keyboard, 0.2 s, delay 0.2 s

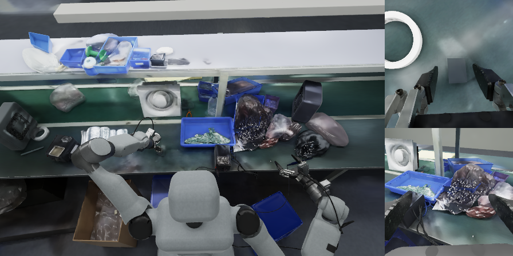R 449 955 467, -36 27 89, 93 0 37, 100. L -251 1237 678, 18 94 29, 84 1 -55, 49. Camera 1275, -1 82 57, 100 2 0

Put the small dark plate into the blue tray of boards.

L> f7
